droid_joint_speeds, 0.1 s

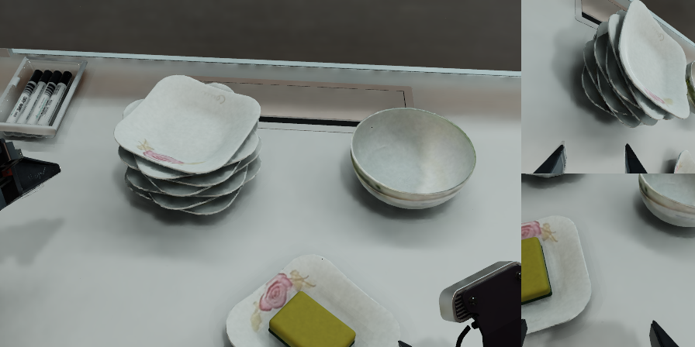R joints 24 43 15 -2 -4 -6, 252 -181 97, 75 41 -52, 51 -86 4, 77. L joints 7 80 43 0 36 -25, 387 250 132, 70 -51 -50, -6 -74 67, 37. Camera -25 -28 609, 67 5 -74, 8 -100 0

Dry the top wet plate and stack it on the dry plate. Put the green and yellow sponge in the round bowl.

[0.16, 0.50, 0.12, 0.15, -0.21, -0.17, 0.15, 0.02, 0.65, 0.69, -0.41, 0.45, -0.19, 0.72]
